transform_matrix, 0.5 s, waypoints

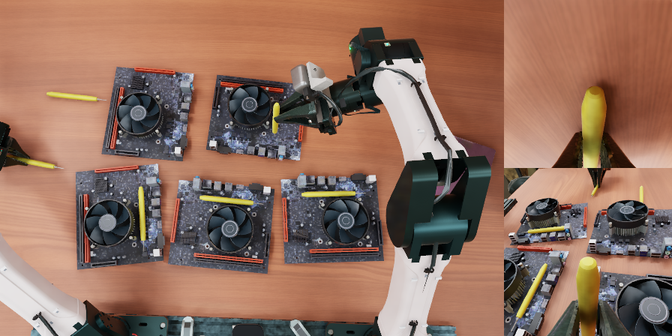R 402 -47 154, -19 92 -35, 98 14 -14, 10. L 333 482 15, -7 -35 -94, 99 -16 -1, 10. Camera 148 1 863, 21 0 -98, 4 -100 1
right matrix: 0.080 0.979 -0.186 0.402 0.366 0.145 0.919 -0.047 0.927 -0.142 -0.347 0.154; gripper: 0.010
left matrix: 0.150 0.986 -0.068 0.333 0.924 -0.164 -0.345 0.482 -0.352 -0.011 -0.936 0.015; gripper: 0.010

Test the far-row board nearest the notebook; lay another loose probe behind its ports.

right matrix: 0.080 0.979 -0.186 0.402 0.365 0.145 0.920 -0.047 0.928 -0.141 -0.346 0.155; gripper: 0.000
left matrix: 0.225 0.974 0.008 0.329 0.928 -0.212 -0.307 0.467 -0.298 0.076 -0.952 0.061; gripper: 0.000
